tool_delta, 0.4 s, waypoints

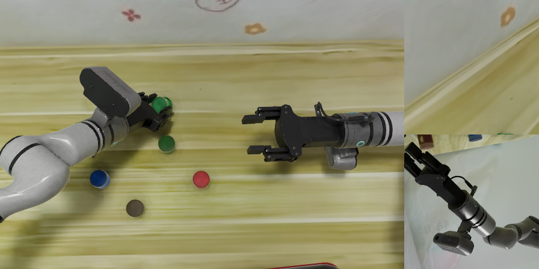R 82 621 149, -98 -20 -9, 12 -17 -98, 46. L -89 799 251, 45 74 50, 75 -1 -66, 35. Camera 863, 0 97 23, 100 0 0

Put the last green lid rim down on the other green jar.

R500500500500501500501 L503499500500500502489
